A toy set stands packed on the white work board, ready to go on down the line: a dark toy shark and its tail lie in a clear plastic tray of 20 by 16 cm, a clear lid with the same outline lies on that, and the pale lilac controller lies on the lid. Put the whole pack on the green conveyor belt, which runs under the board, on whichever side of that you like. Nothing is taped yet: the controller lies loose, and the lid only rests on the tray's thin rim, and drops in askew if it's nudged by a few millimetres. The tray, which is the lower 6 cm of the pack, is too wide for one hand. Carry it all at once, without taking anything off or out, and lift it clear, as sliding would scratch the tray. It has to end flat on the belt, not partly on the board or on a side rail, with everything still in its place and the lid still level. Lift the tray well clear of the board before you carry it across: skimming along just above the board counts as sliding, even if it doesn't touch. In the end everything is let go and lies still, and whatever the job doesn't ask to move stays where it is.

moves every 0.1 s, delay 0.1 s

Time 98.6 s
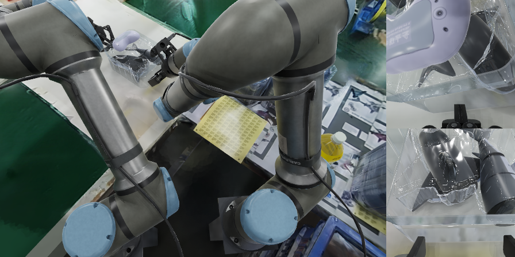C564 R467694398450579536559500580087 L426693430576565492449550430000

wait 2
R498499501 L502500499
R497499501 L503500499
R497498501 L503500498
R497497501 L504501498
R497496501 L504500498
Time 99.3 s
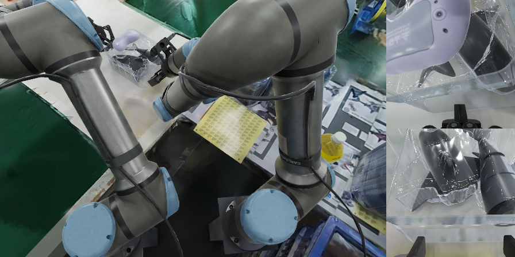C564 R467694398450579536560501580088 L426693430575565492449550430000

R497495501 L504499498
R497493501 L503497498
R497492501 L503495498
R497491501 L503494498
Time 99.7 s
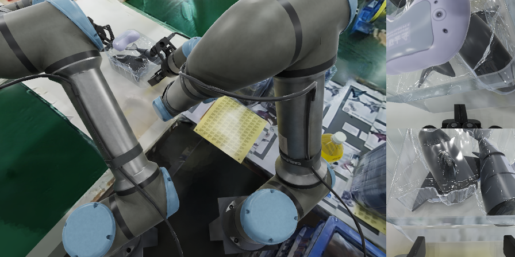C564 R467693398451579536560501580088 L426693430575565492449550430000

R497491501 L503494498
R496492501 L503496498
R496494501 L503499498
R496496501 L503500498
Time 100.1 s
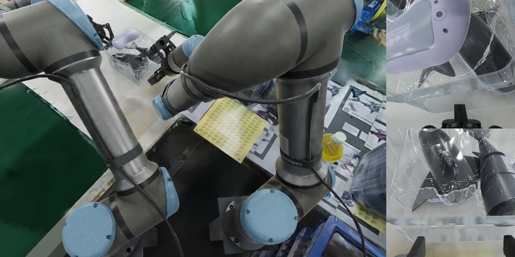C564 R467692398451579536560501580088 L426691430575565492449550430000

R497496502 L503500498
R497496502 L503500498
R497496502 L503500498
R497496501 L503500498
R496496501 L503500498
R497493501 L503497498
R497490502 L503494498
R497486502502499501500 L504490499
R498484502 L504487499
R499479503 L505483500
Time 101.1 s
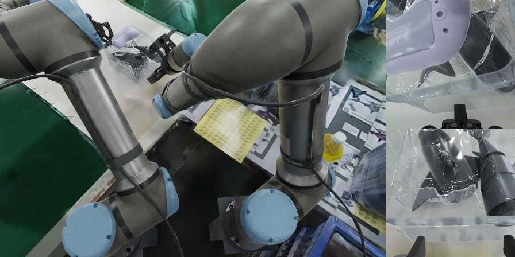C564 R467690398451579536559500580088 L426689430575565492449550430000

R500477503 L507480501
R502475506 L509478504
R504474507501500502500 L510476505500500500500
R506475509 L513477507
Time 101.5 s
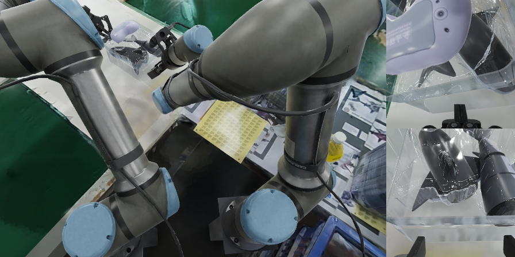C564 R468683400450579537559500581088 L427682431575565492449550430000

R507476510 L514478508
R509477512 L515480510
R510477513 L516480510500501500500
R511478513502500501500 L517481511
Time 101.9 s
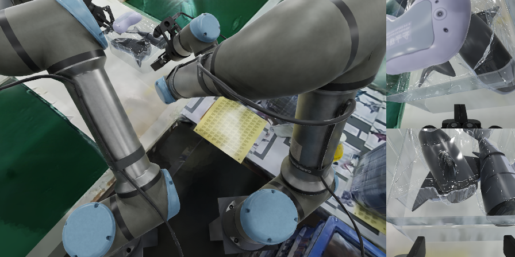C564 R472675403450578537559500580088 L431674434575565493449550430000

R511480514 L517482512
R511480514 L517482512
R511481515 L517485512
R511481514 L517487512499500500500
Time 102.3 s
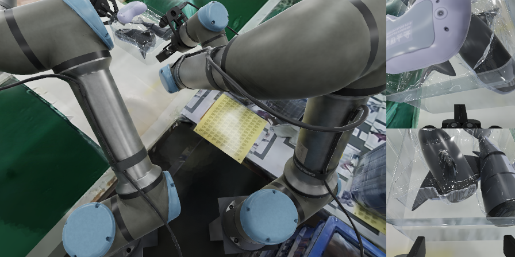C564 R477669408450578538560500580088 L436667439575566493449551431000

R511482514501499502500 L518488512
R510484512 L516490510
R508486510 L514492508
R505489508 L511495506
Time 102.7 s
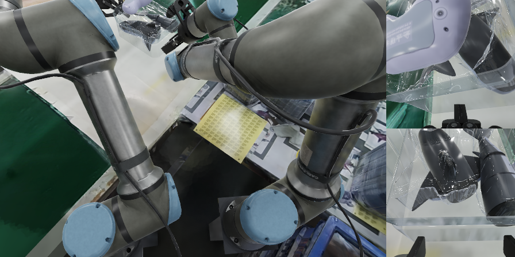C564 R481664412448577538559500580088 L440662444574566493449551431000

R504490506 L510496505
R501493504 L507499502
R499495502 L505501500
R497497501 L503502499
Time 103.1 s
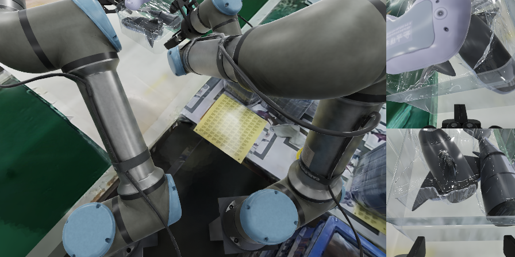C564 R483662414448577538559500580088 L443660445574566493449551431000

R497497500 L503502499
R497497500 L503502499
R497497500 L503502499
R497497500 L503503499
R497497500 L503503499
R501497505 L507503502
R505497509501498500500 L510503505499499500500
R509498513500497500500 L513503507499498500500
R509499512500497500500 L513503506499497500500
R509500512500497501500 L513502507
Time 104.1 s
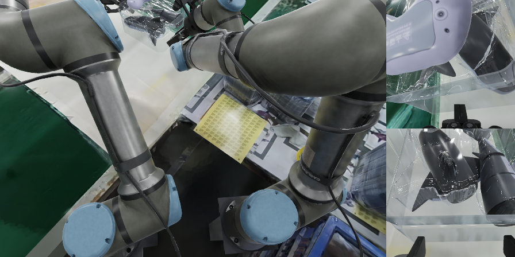C564 R486662417448577537558500581088 L444660447574567494449550430000

R508499512 L513501507499498499500
R509499512501497501500 L513501507499498499500
R508499512 L513503506499497499500
R509500512501497500500 L514504506
